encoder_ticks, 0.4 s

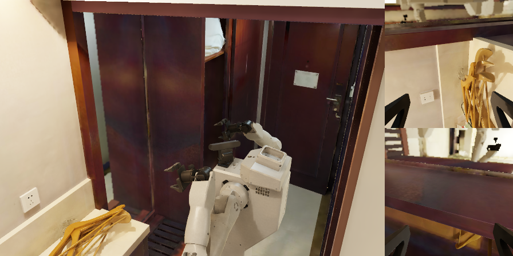R joints 24 -79 -94 151 0 -47 91, 278 -314 308, 93 -1 -36, 36 4 93, 89. L joints -23 77 95 -151 0 47 92, 272 318 303, 93 1 -36, -36 2 -93, 89. Torso joints -310. Base. Head -43 18. Camera -470 1507 1196, 42 -81 -40, -89 -46 0
2319,1149,977,3761,2053,1512,3084,89,1783,2928,3125,329,2044,2585,3098,89,-310,0,0,2048,1556,2251

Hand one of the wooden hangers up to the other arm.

2319,1149,977,3761,2053,1512,3084,89,1783,2928,3125,329,2044,2585,3098,89,-310,12,17,2044,1556,2251
